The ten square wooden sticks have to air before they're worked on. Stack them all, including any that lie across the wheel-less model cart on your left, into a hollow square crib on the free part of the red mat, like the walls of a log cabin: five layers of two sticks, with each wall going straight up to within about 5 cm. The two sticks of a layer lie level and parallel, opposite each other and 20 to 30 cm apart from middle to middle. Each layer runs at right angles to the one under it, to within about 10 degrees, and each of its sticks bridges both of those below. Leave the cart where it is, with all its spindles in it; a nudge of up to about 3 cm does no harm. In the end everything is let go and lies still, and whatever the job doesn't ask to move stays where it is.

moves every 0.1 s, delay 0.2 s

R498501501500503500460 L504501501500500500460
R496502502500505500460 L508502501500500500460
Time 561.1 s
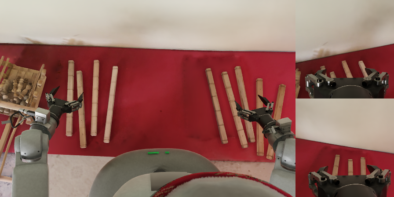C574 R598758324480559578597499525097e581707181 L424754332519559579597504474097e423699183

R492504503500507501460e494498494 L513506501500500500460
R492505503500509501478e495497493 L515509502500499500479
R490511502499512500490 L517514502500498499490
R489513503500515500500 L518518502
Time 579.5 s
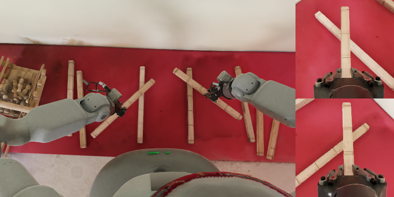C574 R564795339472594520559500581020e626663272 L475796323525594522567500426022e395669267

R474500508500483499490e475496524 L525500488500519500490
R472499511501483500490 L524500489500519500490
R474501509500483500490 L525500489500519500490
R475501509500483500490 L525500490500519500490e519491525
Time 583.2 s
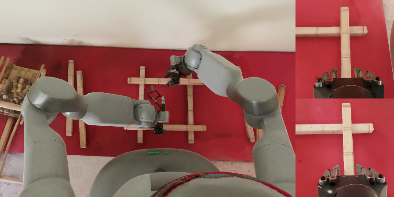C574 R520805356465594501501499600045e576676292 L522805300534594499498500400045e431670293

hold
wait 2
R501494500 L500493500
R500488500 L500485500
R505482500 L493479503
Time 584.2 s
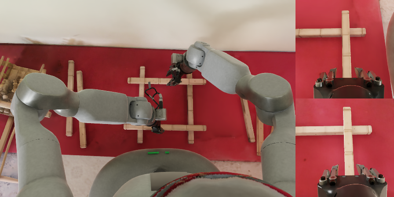C574 R523797355466594502503499600045e587671293 L517796302534594501501500400046e424664294

R525492495500508501500e535499487 L473492507500490500500
R531492493500513501500e541500482 L470494506500485500500
R525494495500511501500 L477496504500488500500
R524495495500511500500 L480496502500488500500
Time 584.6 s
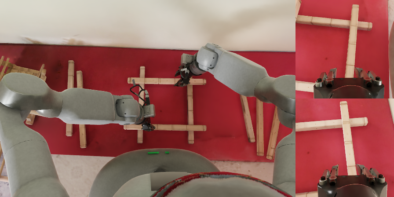C574 R532794353467594505511499599045e598668290 L506793305534594505514500401046e416659291

R524495494500514501500 L476495505500484499500e480495487
R532497491499516501500 L467497506499481500500e477494484
R535497492499517500500 L467498506499482500500
R533497493500517500500 L469497507500481500500
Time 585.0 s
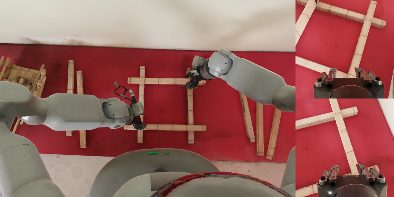C574 R543792351468594511529499596045e610667284 L496792307532594512535500406046e407658285

R532497493500517500500 L468498507500481500500
R533498492500517500500 L470498506500482500500
R532497494500516501500 L469498507500481500500
R532498493500516501500 L469498506500481499500
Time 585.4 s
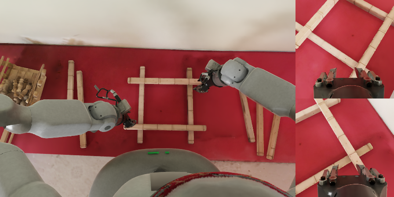C574 R556791347472594518552499586045e621668274 L482791311527594519558500419046e398658278

R534498494500517500500 L468499507500481500500
R533499493500517500500e518493483 L467499507500481500500
R533499494500517500500e516491485 L470499507500481500500
R534500492500516499500 L467500507500481500500
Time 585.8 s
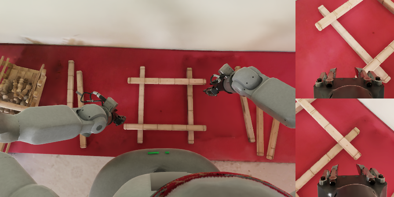C574 R568791344476594524570500571045e628668265 L469791314521594526578500437046e392657271

R534501491500516500500 L468500507500482500500
R533500492500516500500 L466500507500481500500
R534499495501517500500 L467500508500481500500
R532499495501517500500e511491489 L466501508500481501500
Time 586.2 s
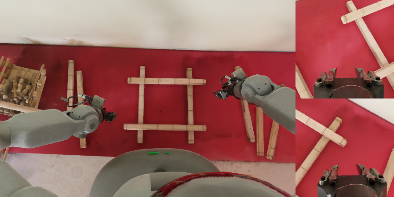C574 R581791341483594529585500553045e634666259 L457791317514594531592499460046e388657265

R533500493500517500500e510490491 L465501508500481501500e493504484
R536501492500516499500 L465501508500481500500e493504483
R537502490500516500500 L463501508500481500500
R534501493500512500500 L464501509500485500500
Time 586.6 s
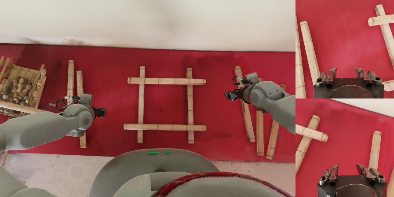C574 R596791338491594533596499528045e638663253 L442791321504594533599499490046e385657260

R530501495500508500500 L467501507500489501500
R524501497500506500500 L472501506500491501500
R521501496500505499500 L479501505500493500500
R512500499500503499500 L486500503500496500500
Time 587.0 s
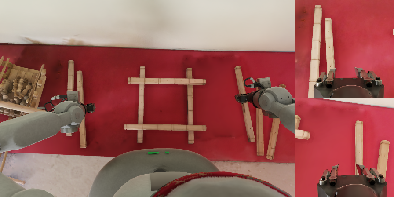C574 R607792335495594533599500515045e641662249 L430792324498594533600499507046e383657257

R510500499e502493503 L488500502
R509500499e502492503 L489500502
R512501497500501500500 L487500503500498500500
R511502496 L488500503
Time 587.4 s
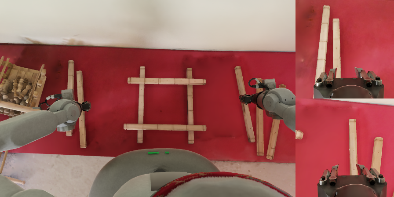C574 R610792335496594534599499513045e642660248 L426792325498594533600499510046e382656256

R510501498 L491500503
R509501498 L490500502
R509501498500501499500 L490500502500499501500e498502494
R507501498 L491499502e498502494
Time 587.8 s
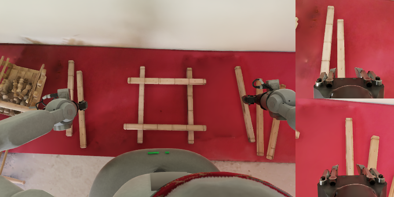C574 R613792333496594534599500512045e642659248 L423793325497594533599499511046e382656255

R504501498e500495503 L495499501
R503501499e500495503 L497499501
R503500499 L498500500
R502501499 L498500500
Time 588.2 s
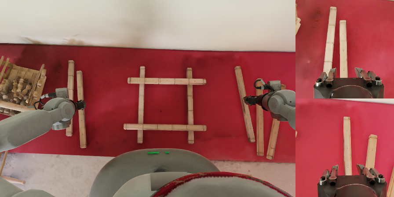C574 R614792333497594534599499512045e642658248 L421792326497594533599500512046e382656254

L498500500
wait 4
R500506499 L499506501
R501512499 L499512501
R500522498 L501522501
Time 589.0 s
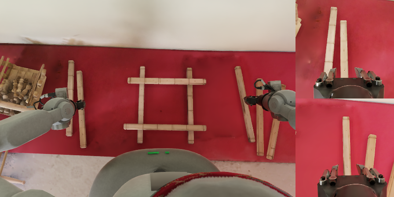C574 R615793333497594534599499511045e642658248 L420793326496594533599500512046e382657254

R499528499 L501528500500499499500
R499530499 L500530498
R499528499 L499528499
R499523499 L500523499
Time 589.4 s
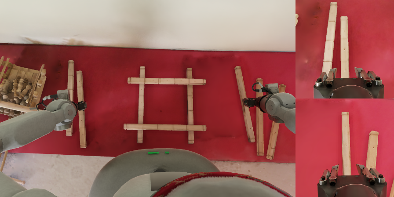C574 R615801333497594534599499511045e640662251 L420801327496594534599499513046e385661256

R499519499 L500519499
R499513500 L500513500e505511499
R499509500 L502509500e504509498
R499505500500500501460 L502504501501500500460
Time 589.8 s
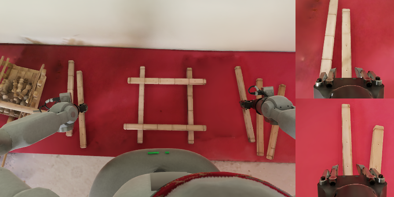C574 R615810333497594534599499511045e636668253 L419810326496594533599500513046e388666258

R499502500500500501460 L503501501501501500460
R500501499500500500466 L504500500500501499466
R500500500500500499481 L504500500500500499480
R499500500500500500481 L503500500500500500480
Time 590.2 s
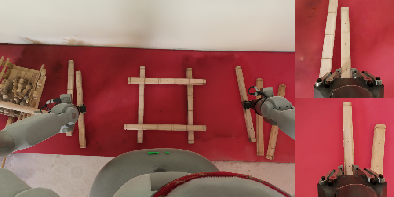C574 R615811333496594534599500511020e635669254 L419811327496594534599500513022e389668257

R498500500500500500481 L503500500500500500480
R499495500 L503495500
R499489500 L503489500
R500478500 L500478501
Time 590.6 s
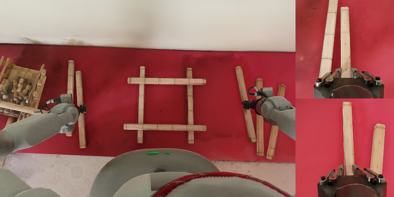C574 R615811332497594534599499511020e636668253 L420811326496594534599500513022e388667257

R501469502 L499471501
R501463503 L501464502
R501460503 L502462502
R501474502 L503476502
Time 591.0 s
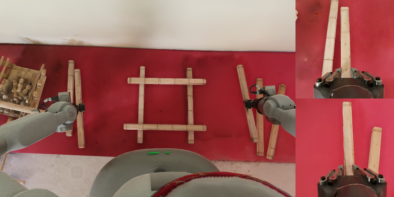C574 R615803332497594533599499511020e639664251 L419802326495594534599500513022e385663255

R500490502 L503491502
hold
hold
hold
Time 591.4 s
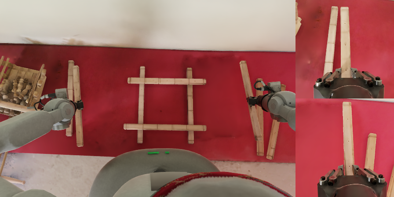C574 R615794333497594534599499511020e642659248 L420794327496594534599500513022e382658253

R493500499 L507499500
R486500499 L515499501
R473499499 L530499504
R466497499 L538498506500502499490
R474497500500500501490 L527497505
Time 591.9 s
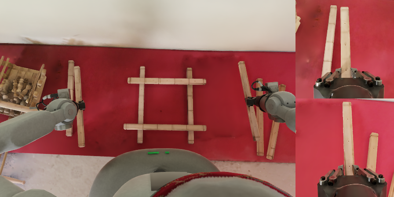C574 R611794332498594534599498510020e641659249 L424794326495594533599501513022e383660255

R474497499500501501490 L525496505
R473497499500502500490 L528497505500502500490
R462496499500501501490 L542496507501504499490e511516507
R461495500501502501490 L540495506501503499490e512516506
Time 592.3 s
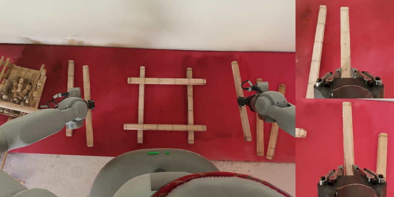C574 R601794331499594533600498508020e640662251 L436794327496594533599500511022e387663258

R461495500 L539496504500502499490
R460496499500501501490 L539495505500503499490
R473497500 L526496505
R473497501501501501490 L525497505500502500490
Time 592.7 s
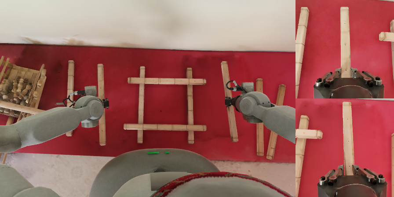C574 R589792331500594534600498506020e637665253 L449792328498594533600500507022e391668261

R471497500501503500490 L530497504500502501490
R460496499 L542496506501503499490e518517509
R471496500 L526497504e511512503
R474498500500501501490 L524498504500502500490
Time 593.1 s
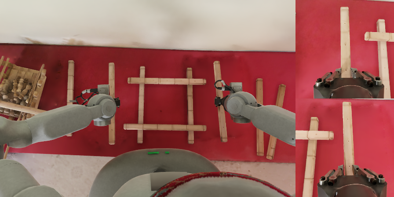C574 R576791331500594534600498503020e633669257 L463791330499594534600500503022e397672266

R471499499500503501490 L528499505
R461498499 L541498506500503499490
R473498500 L525498504
R475501500500501500490e487515503 L522501505e514512503
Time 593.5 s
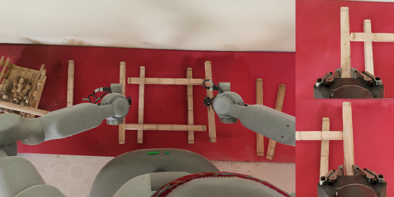C574 R567791330501594534600499501020e629673260 L473791330500594533600500501022e402677268

R475503500e484518503 L526503505501501500490e519516504
R468503499501501501490 L533503504
R481501502 L517502503
R488506501 L511506504500501500490
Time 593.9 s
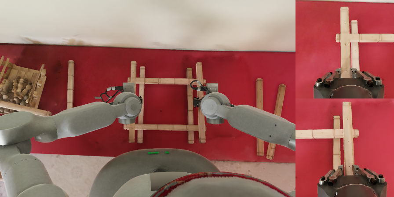C574 R555792330501594534600499499020e623679262 L486791331501594534600499498022e410682271

R491509502 L511509503
R490510500 L513509502
R492508500 L510508501
R495506500 L506506502
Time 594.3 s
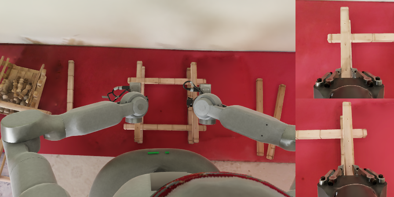C574 R550795330501594534600499499020e619682263 L490794332502594533600499498022e414684273

R497505501 L503506501
R499506501 L501507501
R500507501 L501508501
R500508501 L501508501
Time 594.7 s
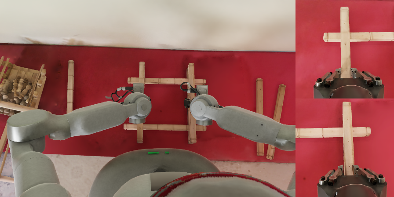C574 R549797330501594534600499499020e617683264 L492796332502594533600499498022e417686273

R500507501 L501508500
R500504501 L501505500e503506496
L501502501e502505496
L502500501
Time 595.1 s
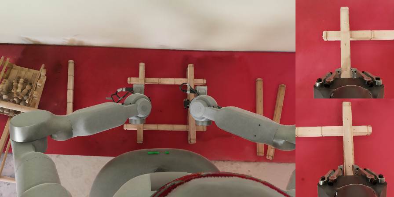C574 R549799330501594534600499499020e616684264 L492799332502594533600499498022e417687273

hold
hold
hold
hold
hold
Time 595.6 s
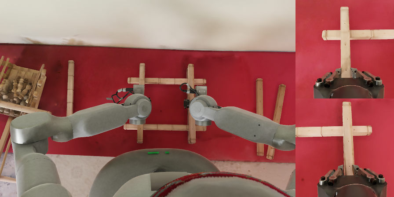C574 R549799330501594534600499499020e616684264 L492799332502594533600499497022e418688272

hold
R500500500500501500527 L500500500500500500525
R500500500500501500527 L500500500500500500525
R500500499499500500523 L500500500500500500522
R501500500499500500507 L500500500500500501507
hold
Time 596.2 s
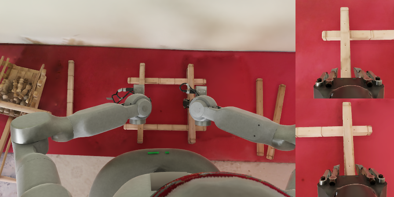C574 R549800330501594534600499499042e616685264 L492799332502594534600499498042e418688272

hold
hold
hold
R500492500 L499492500
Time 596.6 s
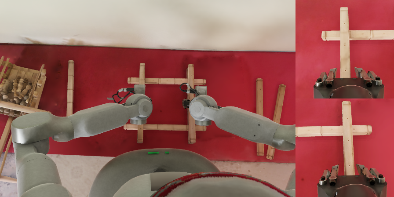C574 R549800330501594534600499499045e617684264 L492799332501594534600500498046e418687272

R500485500 L499485500
R506479500 L493479501
R512477498 L487477501
R525482497 L475482502
R532487496 L470487502
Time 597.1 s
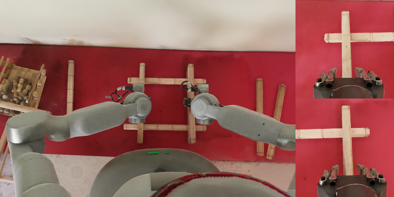C574 R551793330501594533600499499045e620681263 L489792332500594534600500498046e414685271

R531493496e521490482 L471492501e478492486
R531495496501501500500e519492481 L471494502500499499500e480494484
R533497494 L470497501
R540498494500502500500 L462498502500498500500
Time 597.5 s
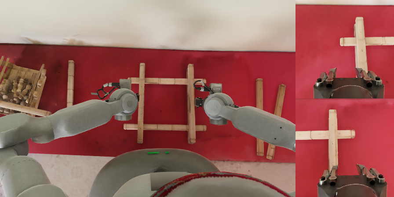C574 R561789329501594534600499499045e627676258 L478789334501594534600500498046e406680268

R526499497 L477498501
R524500496 L479499501
R528500495 L474499501500499499500
R541501494500502499500 L459500503
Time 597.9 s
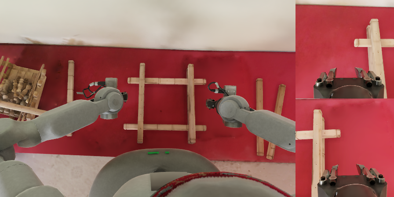C574 R573788327500594534600501497045e635671252 L467788334502594534600499499046e398676263

R527501495 L475500502
R525502495 L476501501e492497490
R529502495 L472501502500499500500e490495488
R541503493499501499500 L459502502
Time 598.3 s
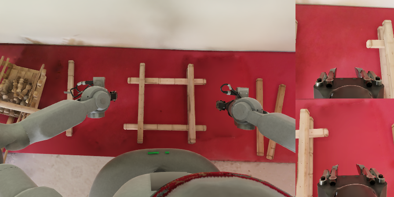C574 R584788325501594535600501496045e639667247 L456788336502594534600498500046e393672260

R528503494e507495488 L475501502
R526503495e506496488 L476502501
R529503495500501500500 L472502502500499500500
R541503495 L457503502
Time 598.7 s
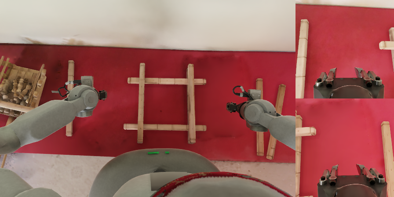C574 R594789323501594534600500495045e642663243 L445789337500594534600499501046e389670257

R528502496 L474502501
R527503496500502499500 L475502501500498500500
R529504494 L471503502
R540505493 L457504502
